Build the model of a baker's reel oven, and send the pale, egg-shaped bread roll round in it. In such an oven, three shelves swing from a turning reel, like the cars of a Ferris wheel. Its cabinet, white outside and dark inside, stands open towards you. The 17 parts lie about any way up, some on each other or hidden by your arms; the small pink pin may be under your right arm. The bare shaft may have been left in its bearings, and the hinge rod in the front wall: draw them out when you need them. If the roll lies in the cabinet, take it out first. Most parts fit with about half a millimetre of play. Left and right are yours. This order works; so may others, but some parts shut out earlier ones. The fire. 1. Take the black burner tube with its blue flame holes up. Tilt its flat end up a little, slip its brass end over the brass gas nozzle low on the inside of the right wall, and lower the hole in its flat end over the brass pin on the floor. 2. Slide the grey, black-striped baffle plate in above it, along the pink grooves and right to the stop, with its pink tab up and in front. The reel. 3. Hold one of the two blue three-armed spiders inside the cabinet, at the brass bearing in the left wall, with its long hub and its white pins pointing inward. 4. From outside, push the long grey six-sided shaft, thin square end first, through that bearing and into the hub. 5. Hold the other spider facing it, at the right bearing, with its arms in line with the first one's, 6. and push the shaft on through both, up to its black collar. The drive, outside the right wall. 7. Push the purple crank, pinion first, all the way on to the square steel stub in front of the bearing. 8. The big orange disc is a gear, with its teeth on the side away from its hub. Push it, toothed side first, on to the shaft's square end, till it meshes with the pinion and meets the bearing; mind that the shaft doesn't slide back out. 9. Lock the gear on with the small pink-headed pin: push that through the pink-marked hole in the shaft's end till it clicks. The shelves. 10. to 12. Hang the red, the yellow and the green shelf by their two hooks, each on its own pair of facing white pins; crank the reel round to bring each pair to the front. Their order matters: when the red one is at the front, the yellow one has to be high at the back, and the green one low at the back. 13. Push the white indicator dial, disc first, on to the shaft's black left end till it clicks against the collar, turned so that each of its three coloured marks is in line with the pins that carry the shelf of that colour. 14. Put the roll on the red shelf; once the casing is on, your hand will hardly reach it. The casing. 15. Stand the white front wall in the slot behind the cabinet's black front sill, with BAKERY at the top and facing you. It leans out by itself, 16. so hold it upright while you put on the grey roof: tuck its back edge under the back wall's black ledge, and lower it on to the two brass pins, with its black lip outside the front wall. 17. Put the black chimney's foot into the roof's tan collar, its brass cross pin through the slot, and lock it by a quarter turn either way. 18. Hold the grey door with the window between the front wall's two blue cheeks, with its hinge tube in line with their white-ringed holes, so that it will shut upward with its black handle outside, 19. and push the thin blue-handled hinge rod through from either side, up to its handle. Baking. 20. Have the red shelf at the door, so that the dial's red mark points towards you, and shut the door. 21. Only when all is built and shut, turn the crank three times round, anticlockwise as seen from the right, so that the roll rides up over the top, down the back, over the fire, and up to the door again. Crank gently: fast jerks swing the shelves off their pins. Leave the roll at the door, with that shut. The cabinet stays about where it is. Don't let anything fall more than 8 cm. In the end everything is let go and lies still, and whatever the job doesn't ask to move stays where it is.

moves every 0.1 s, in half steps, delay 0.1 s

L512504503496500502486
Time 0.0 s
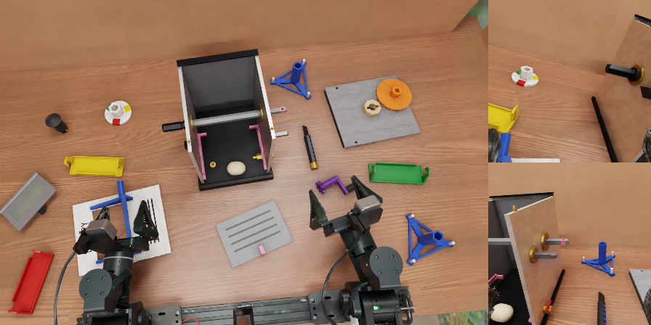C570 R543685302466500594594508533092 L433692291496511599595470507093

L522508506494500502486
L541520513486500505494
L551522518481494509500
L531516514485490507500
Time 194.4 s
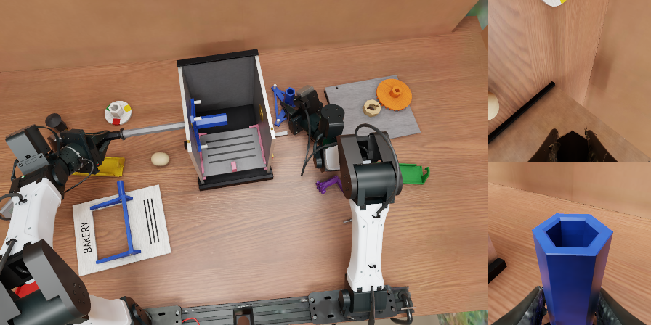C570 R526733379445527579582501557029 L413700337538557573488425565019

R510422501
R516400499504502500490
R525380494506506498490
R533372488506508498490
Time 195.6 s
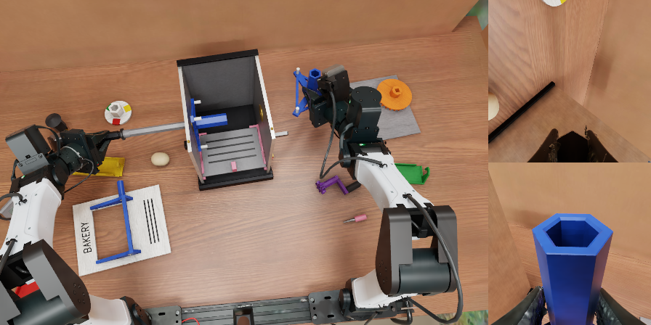C570 R536688362457535583589500546029 L413700337538557573488425565019

R535436408502516478490
R526452414504514478490
R519468427501512480490
R505482426500508478490
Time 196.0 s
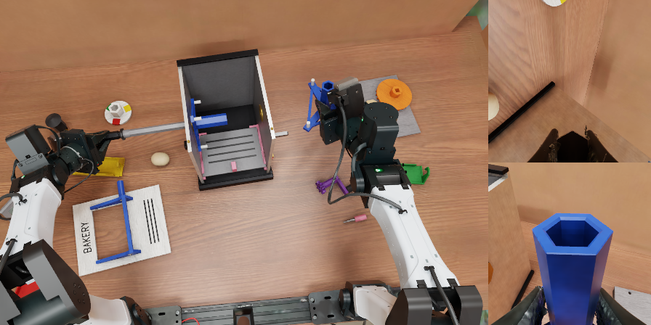C570 R541677347467540586592493539029 L413700337538557573488425565019

R496488423500506476490
R491490425502506476490
R491492425504506476490
R494498423502506474490
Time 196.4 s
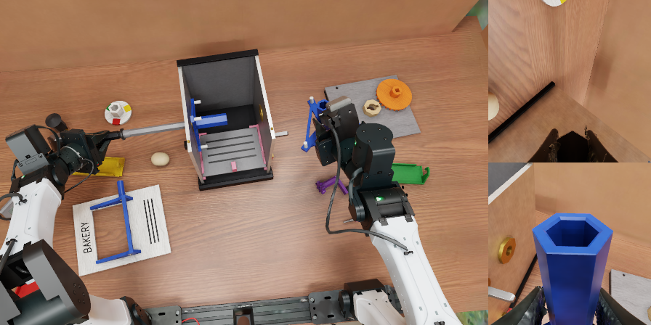C570 R538675334472544585591484538029 L413700337538557573488425565019

R496504423502506472490
R502504424504508470490
R508508422504508468490
R515510431506508470490
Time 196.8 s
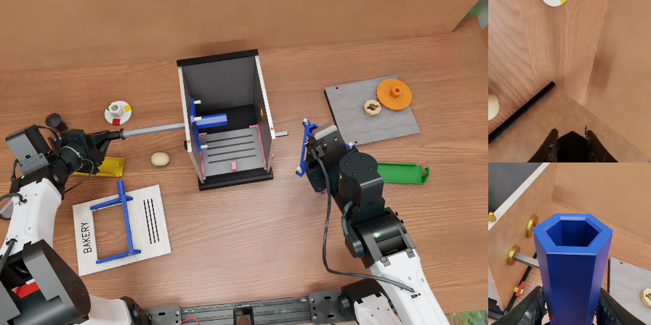C570 R534674320476547585588473539029 L413700337538557573488425565019

R511518437507508464490
R503530438507508456490
R488542449508506450490
R482544467512508447490
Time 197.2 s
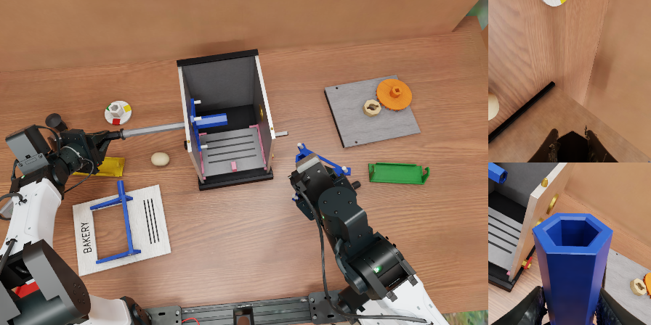C570 R529677307481548586580457542029 L413700337538557573488425565019

R480542474516510445490
R476540476520508445490
R476530474526508448490
R476520472532506452490
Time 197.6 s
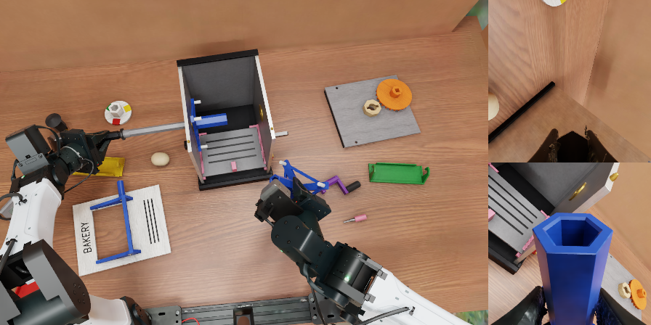C570 R519685300488547588563435543029 L413700337538557573488425565019

R480508476535504454490
R483510483533504454490
R484516493530504450490
R484520499526502448490
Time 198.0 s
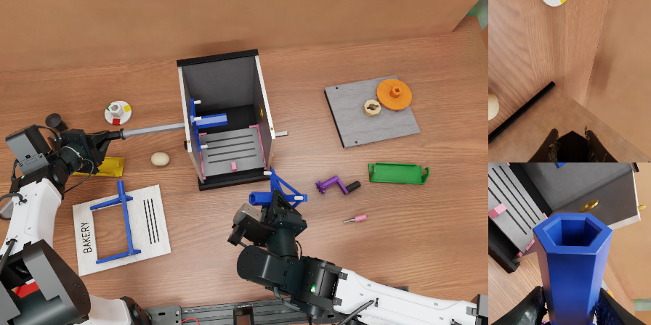C570 R511688296493536593545418535029 L413700337538557573488425565019

R486526503522500443490
R486530505520498439490
R487534507518498439490
R491536509516500439490
